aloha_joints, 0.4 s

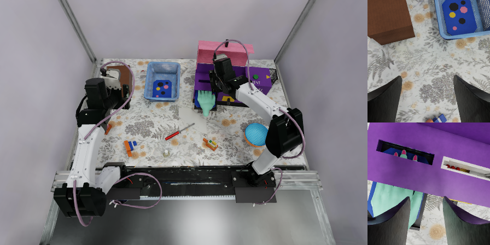R joints 27 96 78 -26 18 7, 418 -149 182, 76 3 -65, 15 -98 12, 41. L joints 1 54 54 -30 8 5, 302 290 241, 86 -13 -50, -15 -99 0, 70. Camera -193 41 940, 47 -2 -88, -1 -100 2
[0.017, 0.937, 0.939, -0.525, 0.148, 0.092, 0.76, 0.463, 1.673, 1.355, -0.452, 0.309, 0.126, 0.45]

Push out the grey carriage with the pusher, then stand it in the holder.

[0.017, 0.937, 0.939, -0.525, 0.148, 0.092, 0.76, 0.631, 1.695, 1.473, -0.749, 0.118, -0.324, 0.43]
